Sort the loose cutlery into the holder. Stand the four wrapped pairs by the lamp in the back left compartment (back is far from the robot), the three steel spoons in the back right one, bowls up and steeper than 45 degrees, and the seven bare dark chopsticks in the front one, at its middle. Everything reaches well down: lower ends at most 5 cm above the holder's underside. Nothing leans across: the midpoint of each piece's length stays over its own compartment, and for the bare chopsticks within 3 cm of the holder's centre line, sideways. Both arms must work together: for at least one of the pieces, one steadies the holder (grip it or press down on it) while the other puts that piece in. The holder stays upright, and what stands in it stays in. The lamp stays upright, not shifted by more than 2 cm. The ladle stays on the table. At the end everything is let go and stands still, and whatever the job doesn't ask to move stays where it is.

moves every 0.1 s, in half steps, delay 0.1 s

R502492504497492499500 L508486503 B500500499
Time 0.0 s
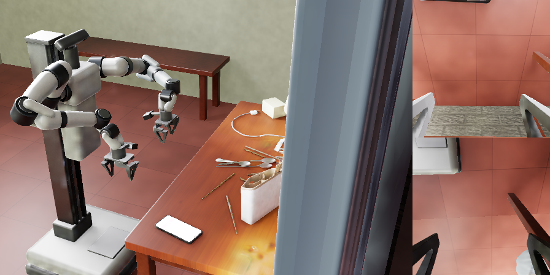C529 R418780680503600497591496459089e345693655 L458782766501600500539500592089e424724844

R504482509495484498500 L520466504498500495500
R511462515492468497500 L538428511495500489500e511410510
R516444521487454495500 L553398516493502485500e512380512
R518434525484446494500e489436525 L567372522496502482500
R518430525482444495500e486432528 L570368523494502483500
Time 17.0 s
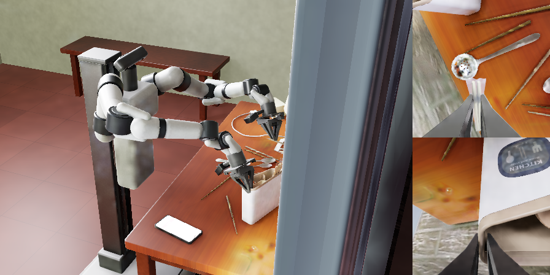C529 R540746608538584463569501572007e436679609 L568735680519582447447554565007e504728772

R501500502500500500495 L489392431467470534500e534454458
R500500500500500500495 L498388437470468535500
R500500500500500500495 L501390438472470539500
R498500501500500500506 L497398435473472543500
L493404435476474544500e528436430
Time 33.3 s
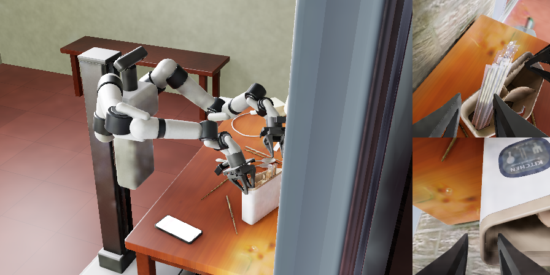C529 R539746608539584463569500572030e435678609 L565728634505558418401494490033e513729733

R487472510 L499486536
R465446520 L494478555508506490500
R445420525501498502500 L487484568519512478500
R409436502501496502512 L485494544528518465500
R380464473502494504512 L482498515533524456500
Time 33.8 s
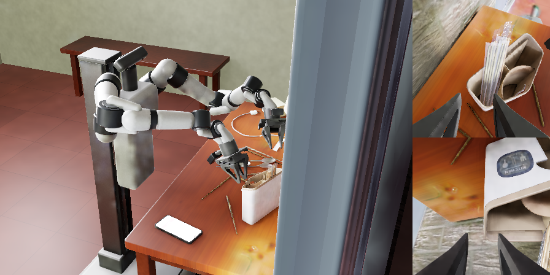C529 R531736612539585464568500574032e426673610 L564725645508564423400507494033e514724743

R363488459504494505516 L484500503535526456500
R364492456504496505510 L482496504534526454500
R366488461504494505515 L488498512534526454500
R371484461503492503511 L482504514534530458500
R366488461503494503515 L483512525534534463500
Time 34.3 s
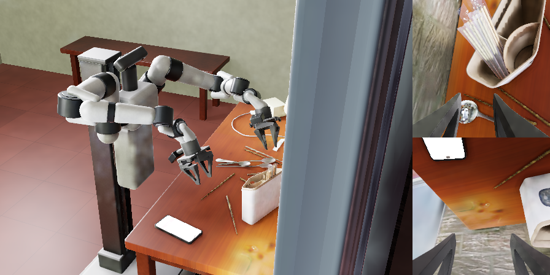C529 R498733605536588471562500579057e396667614 L560726646521578441413542525033e514709751

R365490464503494503510 L482516534533536466500
R377488465502494504513 L484526547533540470500
R388490469502496504509 L481532555535544476500
R421494481503496501508 L482540567534546483500
R449496490 L480544573533548490500
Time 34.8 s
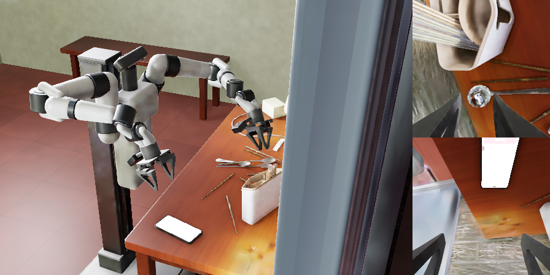C529 R467731596535590475557500582078e373669626 L554732655524586455445550566033e510699761

R479498496 L482552583533550496500
R492500501 L481560590533550500500
L486564596532548508500
L485564599534548511500
L485560597532548512500
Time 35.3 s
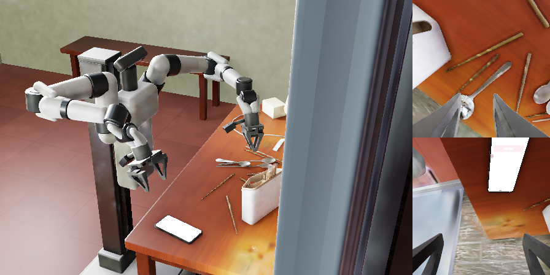C529 R463731595535590476557500582080e369671629 L547745675507596472487529595033e506696771

R500500504 L481560594531548515500
L483560593531548515500
L483560589530548513500
L490574561522538510500
L499588538517528508500e516522467
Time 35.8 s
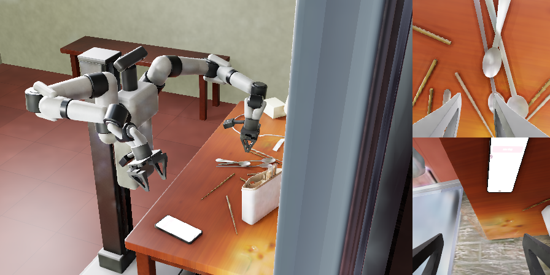C529 R463731595535590476557500582080e369671630 L544760699490599498527505596033e506699771

L504582518511516506500e514514467
L508550499503506501500
L510510484
L503504492
L498504496
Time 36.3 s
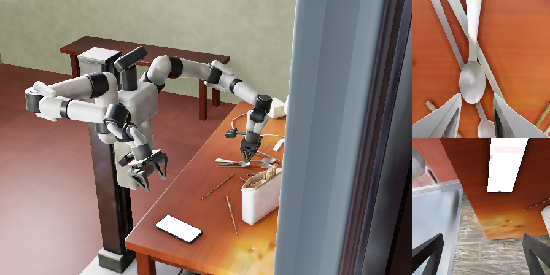C529 R463731595535590476557500582080e369671630 L545773703487599506536500593033e508704767

L498504496
L498504496
L501504497
hold
hold
hold
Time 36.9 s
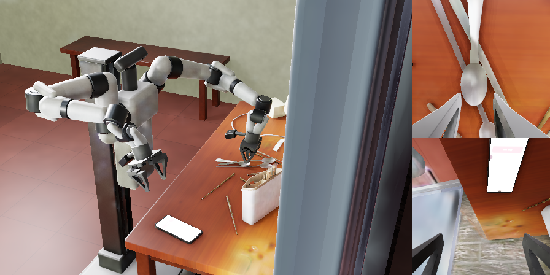C529 R463731595535590476557500582080e369671630 L544774702487599506537500593033e509704766

hold
L501502497
L500506496
L499508494
L499510494e502484486
L499508494e503480483
L503500497
L504498494
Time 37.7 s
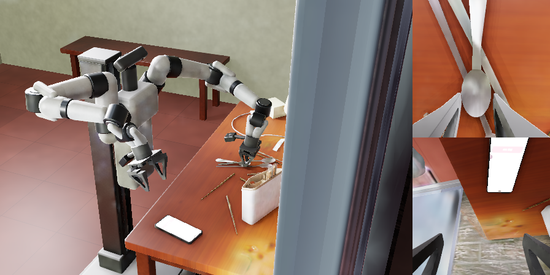C529 R463731595535590476557500582080e369671630 L544777702485599506537500593033e509703764

L502506499
L502510499
L502506499e502490490
L499508498e500490491
L500506500
